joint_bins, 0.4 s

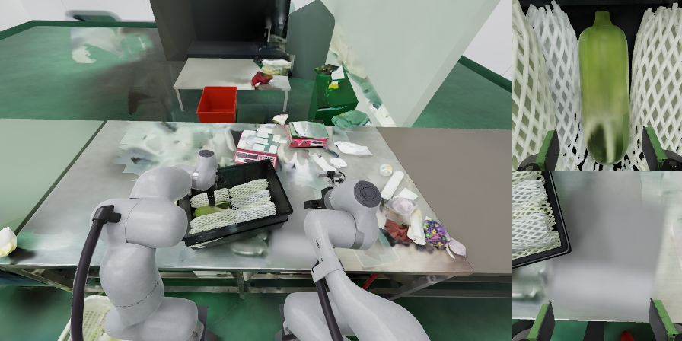R joints -2 -62 -8 -161 -3 126 -6, 352 -310 389, 46 2 -89, 1 -100 -1, 88. L joints -4 15 -5 -121 7 132 -118, 550 186 137, -7 8 -99, 96 27 -4, 79. Camera -89 -26 1099, 67 -3 -74, -3 -100 2

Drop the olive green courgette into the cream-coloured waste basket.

128 128 128 128 128 128 128 255 127 144 130 126 132 146 125 213
